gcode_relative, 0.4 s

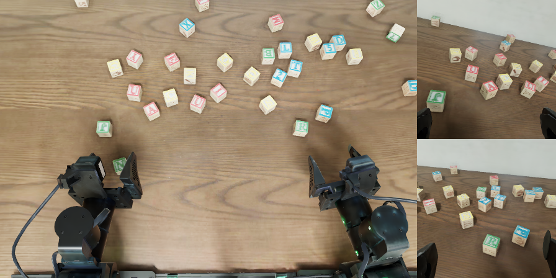R 245 -203 168, 95 20 -22, 22 -98 5, 81. L 243 228 164, 96 -12 -25, -6 -96 26, 82. Camera 35 63 900, 32 -3 -95, -1 -100 3

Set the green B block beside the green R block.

T1 G91 G1 X45.3 Y8.7 Z-2.5 A-0.2 B11.9 C-1.3 S44.8
T2 G91 G1 X37.6 Y-13.6 Z-1.1 A0.4 B13.2 C-1.7 S50.5
